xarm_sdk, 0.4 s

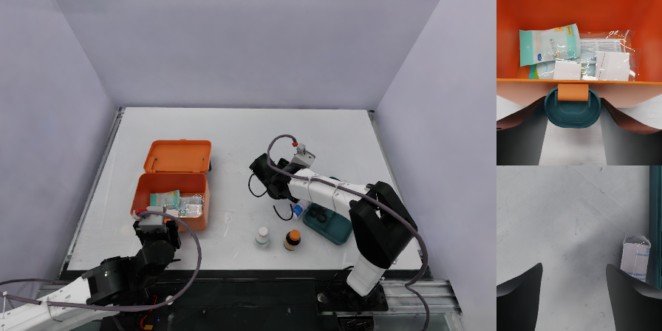R 337 -151 72, 60 -43 -67, -61 -79 -5, 60. L 186 232 106, 94 0 -33, 1 -100 2, 49. Camera -96 9 839, 56 -2 -83, -2 -100 2
right.set_servo_cartesian([337.0, -151.3, 71.9, -176.0, -47.9, -41.0])
right.set_gripper_position(587)
left.set_servo_cartesian([185.6, 232.0, 106.3, 176.5, -70.5, 3.7])
left.set_gripper_position(482)

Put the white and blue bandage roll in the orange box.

right.set_servo_cartesian([334.4, -169.7, 65.7, -181.1, -49.4, -40.2])
right.set_gripper_position(591)
left.set_servo_cartesian([184.6, 234.0, 104.6, 181.0, -70.2, -1.0])
left.set_gripper_position(51)
